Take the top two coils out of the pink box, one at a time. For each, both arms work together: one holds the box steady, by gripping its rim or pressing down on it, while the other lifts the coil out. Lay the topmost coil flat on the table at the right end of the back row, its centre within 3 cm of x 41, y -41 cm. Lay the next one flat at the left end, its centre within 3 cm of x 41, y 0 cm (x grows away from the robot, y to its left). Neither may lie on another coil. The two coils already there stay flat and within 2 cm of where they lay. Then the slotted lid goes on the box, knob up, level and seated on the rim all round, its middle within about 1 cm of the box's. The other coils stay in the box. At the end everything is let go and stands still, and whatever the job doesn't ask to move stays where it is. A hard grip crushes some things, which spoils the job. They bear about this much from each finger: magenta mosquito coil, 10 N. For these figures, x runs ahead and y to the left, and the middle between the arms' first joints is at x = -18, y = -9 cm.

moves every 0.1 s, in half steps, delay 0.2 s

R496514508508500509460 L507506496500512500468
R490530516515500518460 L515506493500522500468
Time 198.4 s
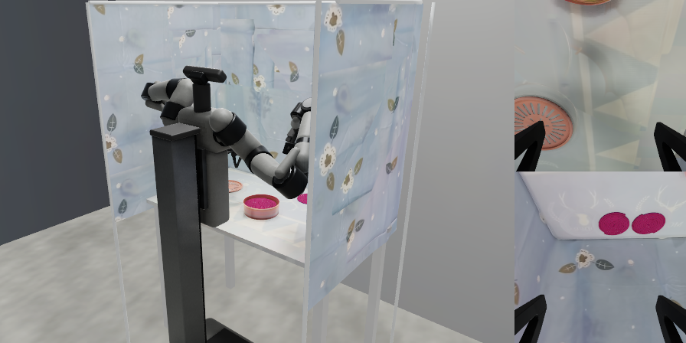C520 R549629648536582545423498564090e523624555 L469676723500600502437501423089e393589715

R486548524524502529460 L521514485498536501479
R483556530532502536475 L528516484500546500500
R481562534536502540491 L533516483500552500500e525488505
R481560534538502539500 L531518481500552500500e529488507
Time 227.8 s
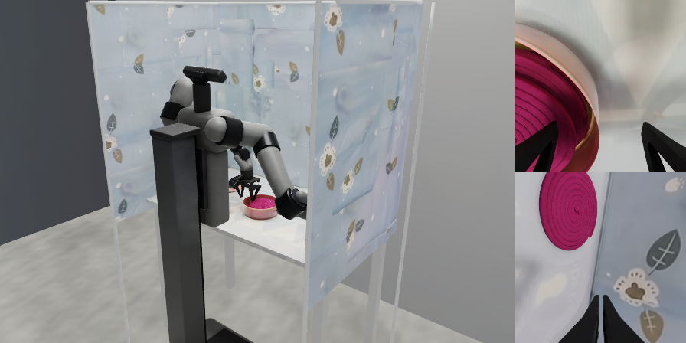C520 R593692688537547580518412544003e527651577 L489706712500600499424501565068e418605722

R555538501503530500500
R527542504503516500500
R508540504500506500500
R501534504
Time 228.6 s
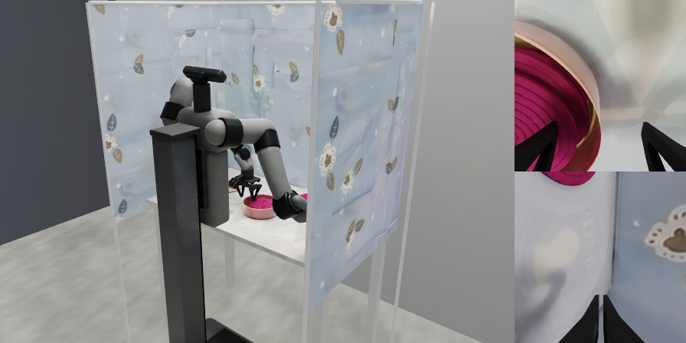C520 R609704685558547566530412536003e525657589 L489705712500600499424501565068e418605722

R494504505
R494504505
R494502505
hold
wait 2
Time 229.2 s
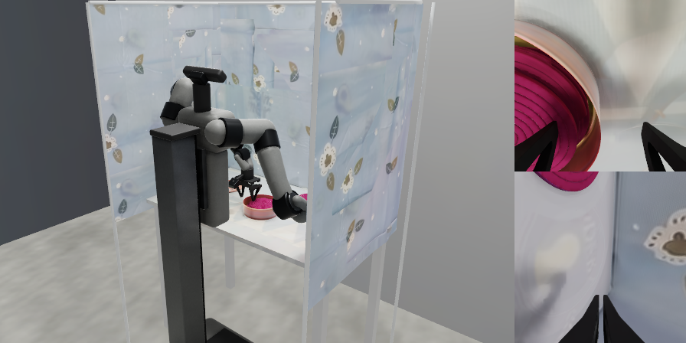C520 R609704686558547567530412536003e525658590 L489705712500600499424501565068e418605722

R487498506494492502500 L500500500499498498460
R473498512488482505500 L499500498499500498460
R454494520478468508500 L499500498500500500460
R447490524469460510500 L499500498500500500465
R439482530466454510500 L497500500500500500482
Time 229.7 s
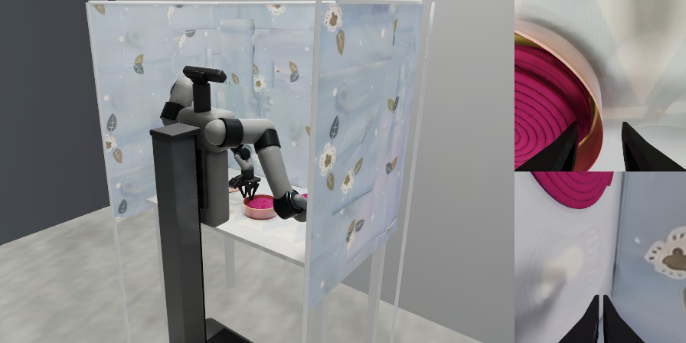C520 R603704689548554569528416546003e528655588 L490705712501600499424502565018e418605722

R439480530466452510500
R439484530465452508500
R439488530465452508500
R442492530463454505500
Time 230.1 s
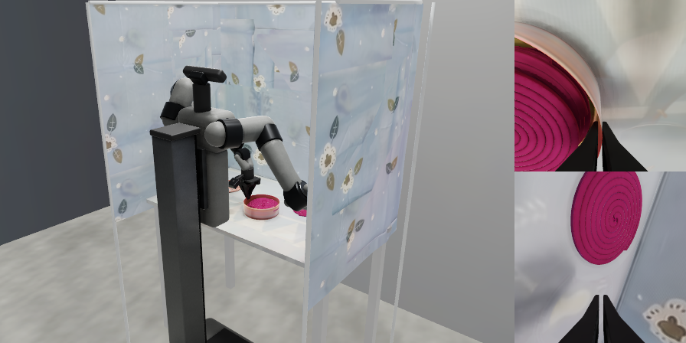C520 R590702695523571567516429569003e535647588 L490705712501600499424502565003e418605722

R440494534463456502500
R435498544466456500500e517486577
R432504547466454497500e509490589
R432516547464456494500
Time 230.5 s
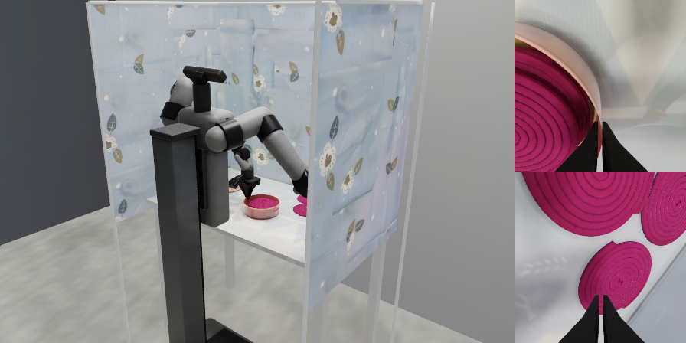C520 R577703701500587549492451587003e542640598 L490705712501600499424502565003e418605722

R430518551465456493500
R448516544472464492500
R463518536477470491500
R484524518484482493500
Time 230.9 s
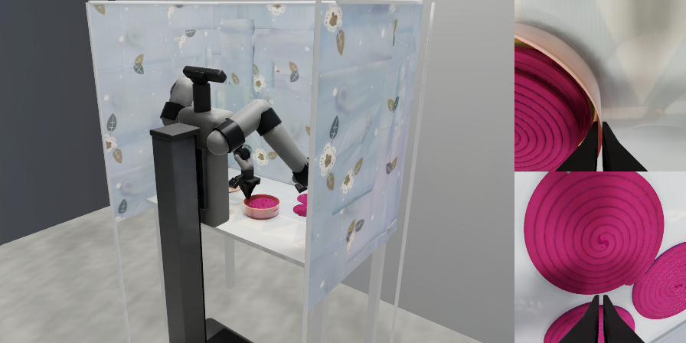C520 R561708709491597522460476589003e542638618 L490705712501600499424502565003e418605722

R494526508491488495500
R498514501496494498500
hold
R501496502
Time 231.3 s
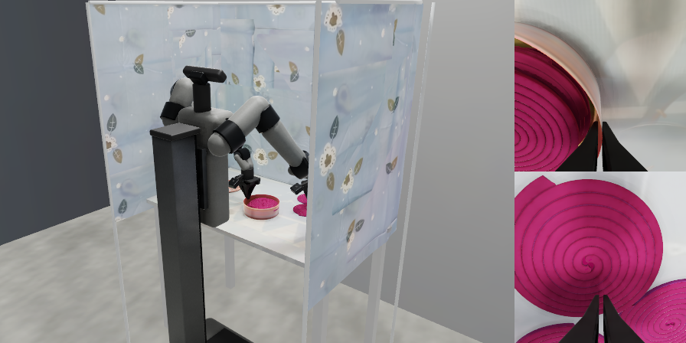C520 R559713711493599512451486586003e540636628 L490705712501600499424502565003e418605722

R501496502
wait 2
R501502502
R500504500
R500506500
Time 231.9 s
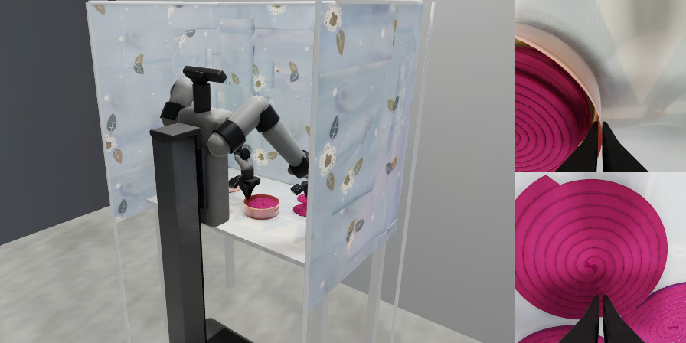C520 R559713711493599512451486586003e540636629 L490705712501600499424502565003e418605722

R500508500
R500508500
R500506500
R500506500
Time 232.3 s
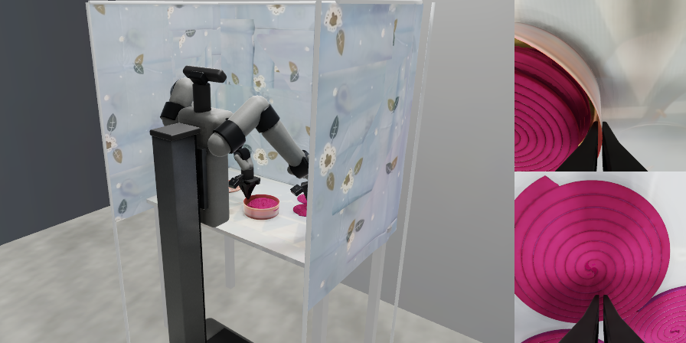C520 R559714711493599512450487586003e540636629 L490705712501600499424502565003e418605722

R502508499
R500510500
R500508500
R500508500
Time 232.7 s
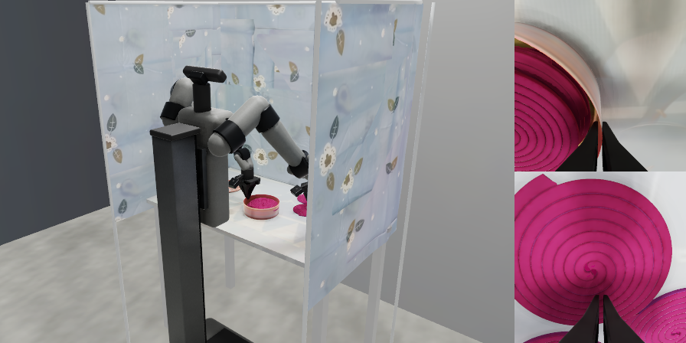C520 R559715711494599512450487586003e539636630 L490705712501600499424502565003e418605722

R500508500
R502510499
R500500500
R500500500
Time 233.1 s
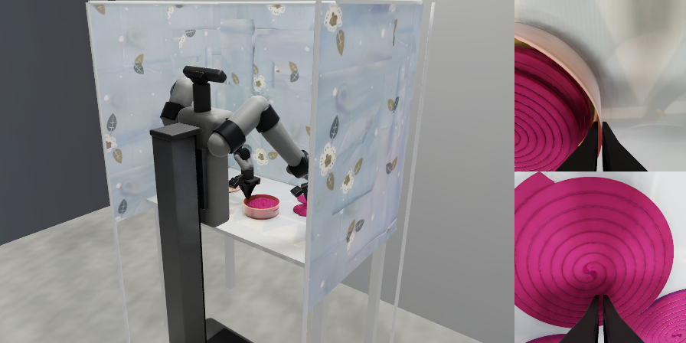C520 R559716712494599513450486585003e539636630 L490705712501600499424502565003e418605722

hold
hold
hold
hold
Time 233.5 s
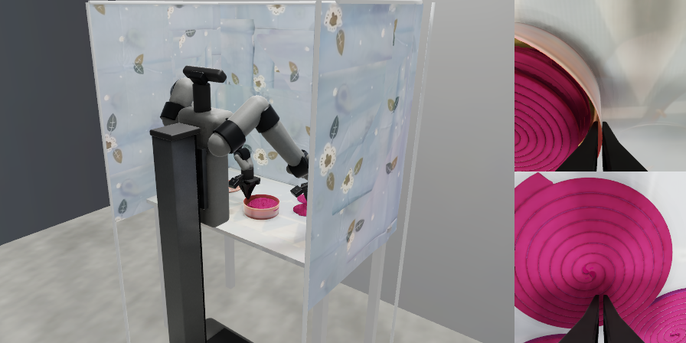C520 R559716712493599513450486585003e539636630 L490705712501600499424502565003e418605722

R495504491
R490506485
R486508477
R483516464
R476518455
R470516449
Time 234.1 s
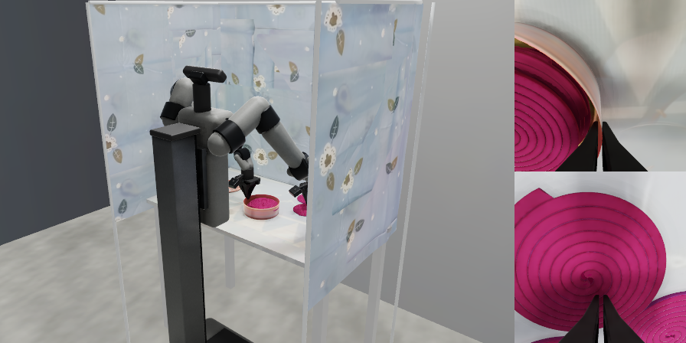C520 R557715711493599514450485585003e539638627 L490705712501600499424502565003e418605722

R466520437
R463522431
R461522428e494520424
R458524428e491520427
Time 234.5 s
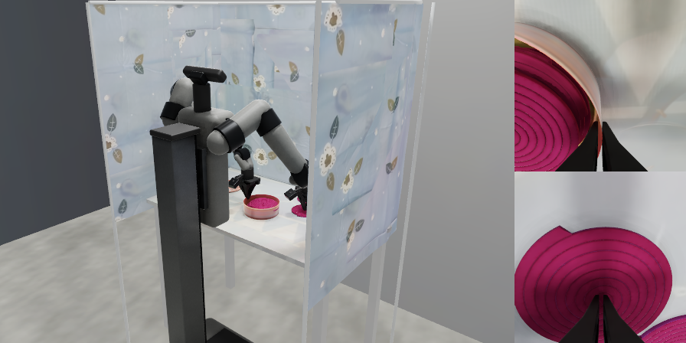C520 R550716702494599515450484585003e540641614 L490705712501600499424502565003e418605722

R457528427
R457526424493500501500
R454530424493500501500
R453530425493500504500
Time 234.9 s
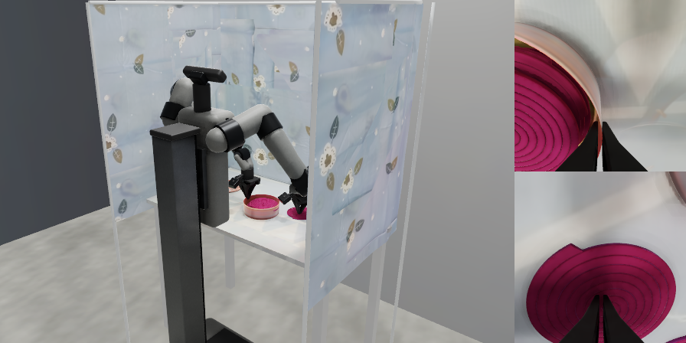C520 R545716694495598516450483585003e540643603 L490705712501600499424502565003e418605722

R464530441493500504500
R465528446491500505500
R459524445491500505500
R458524444491498505500e486506462
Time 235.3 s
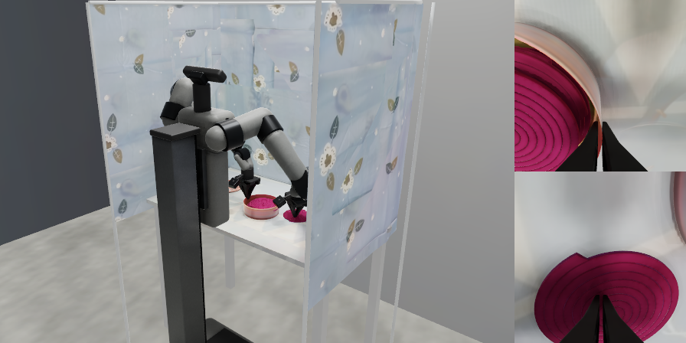C520 R540716687496598517451483585003e540642594 L490705712501600499424502565003e418605722

R470522455493498504500e488508473
R475520461493500504500
R476520462491500502500
R476518465491500502500
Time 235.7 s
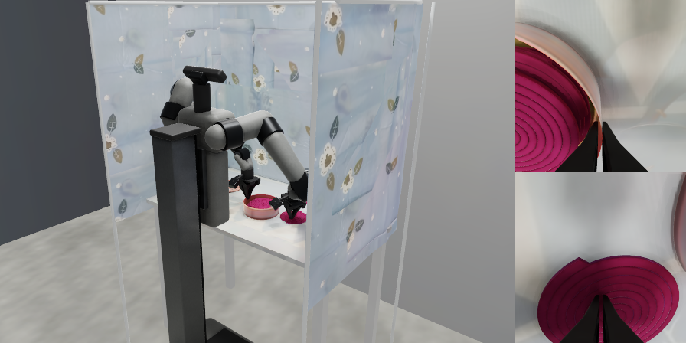C520 R536716683495598517450483585003e539642590 L490705712501600499424502565003e418605722

R477518467493500504500
R479518468494500502500
R480518470494500502500
R478516471494498502500
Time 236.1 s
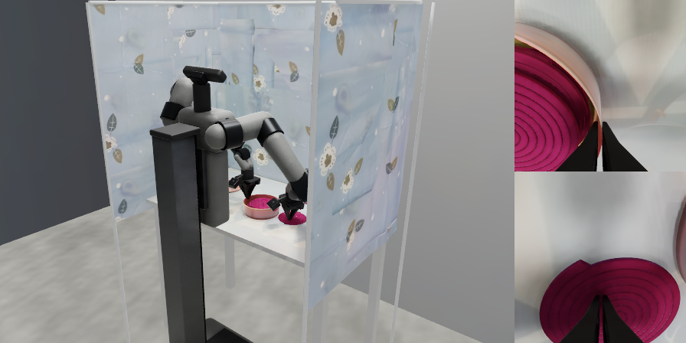C520 R533716680495599516450484585003e538641587 L490705712501600499424502565003e418605722

R478514471495498504500
R482514476
R486514480
R489512483
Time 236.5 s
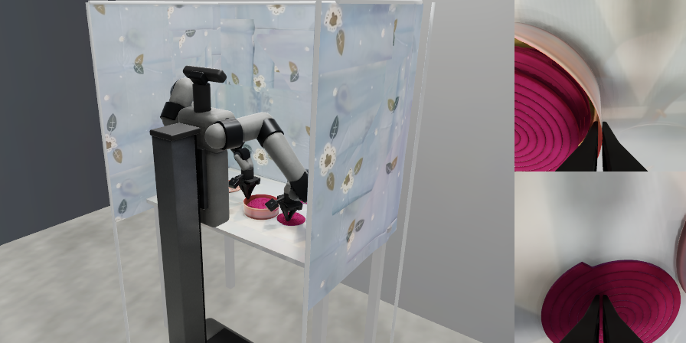C520 R532716678495599515450484585003e538640586 L490705712501600499424502565003e418605722

R489512483
R490512485
R500500500500500500500
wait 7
R494502490
R487502482
R475504467
R467504457
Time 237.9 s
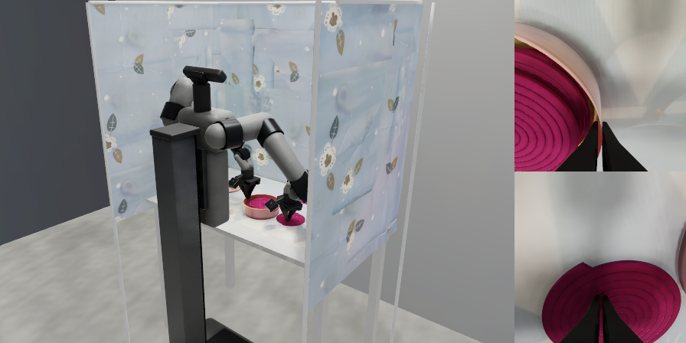C520 R531716677495599515450484585003e538640584 L490705712501600499424502565003e418605722

R465502451
R466502450
R493488467500498500500
R519474482500496500500
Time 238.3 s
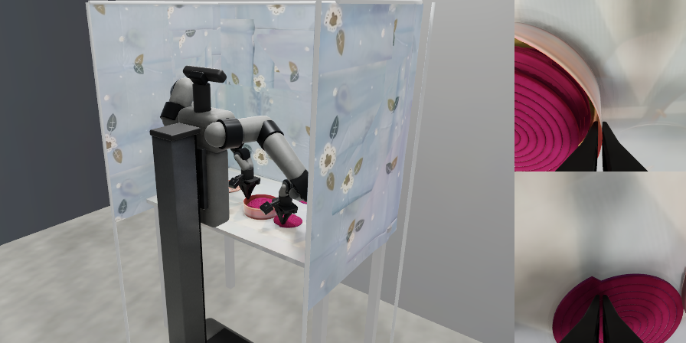C520 R525716670495599515450484585003e538636579 L490705712501600499424502565003e418605722

R556476498500490500500
R584482510502484496500
R587492511503486495500
R565490516504488499500
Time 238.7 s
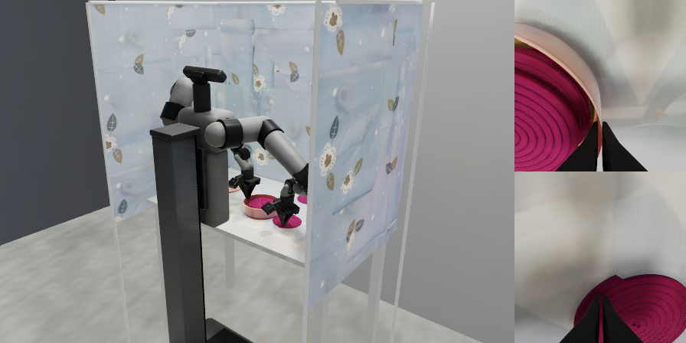C520 R530714664493599512446486583003e541630577 L490705712501600499424502565003e418605722

R544490515506490500500
R537488516504494499500
R518488516
R510490515
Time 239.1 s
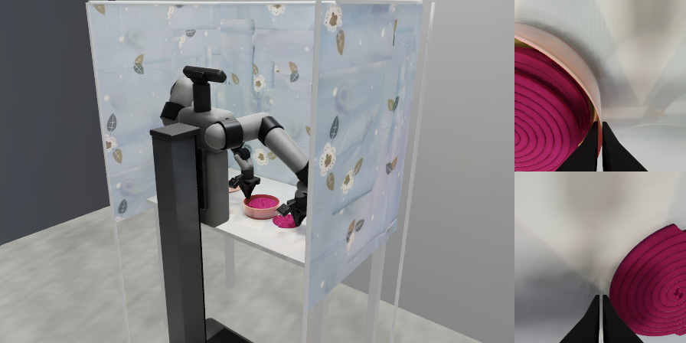C520 R541715664492599511440486579003e543629580 L490705712501600499424502565003e418605722

R505490512
R506492510
R506490510
R504492507
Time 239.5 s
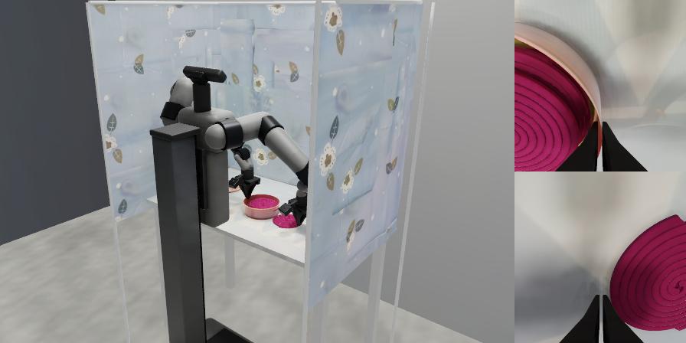C520 R542714665492599512439486578003e543629581 L490705712501600499424502565003e418605722

R501496504
hold
hold
R501500504
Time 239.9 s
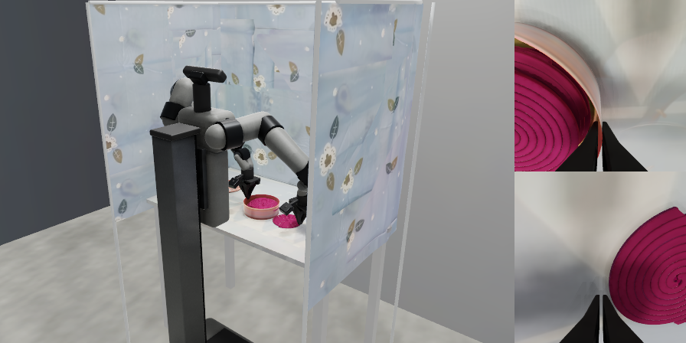C520 R543713666493599512439486578003e543629581 L490705712501600499424502565003e418605722

R505502509
R506504510500498500500
R507504505
R505504506502498499500
R505506506500496500500
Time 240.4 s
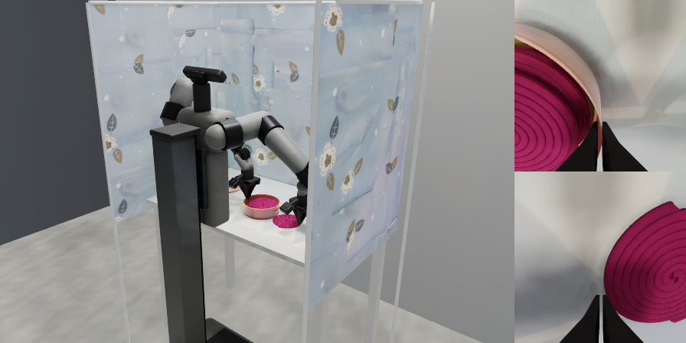C520 R543714668492599513438485577003e543631582 L490705712501600499424502565003e418605722

R508508506
R506506508
R505506506
R505510503499498498500
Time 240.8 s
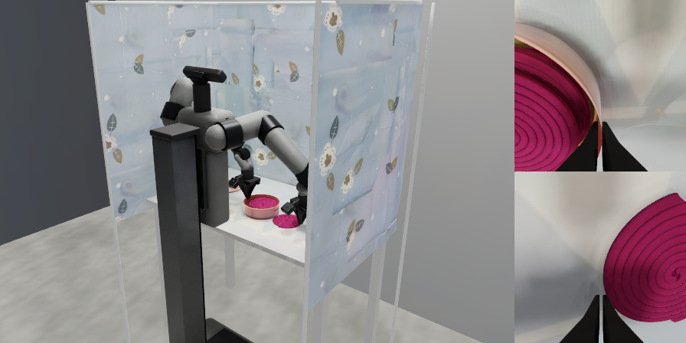C520 R544714669491599513437484576003e543632584 L490705712501600499424502565003e418605722

R504510502
R500510500
R499510498
R500510497
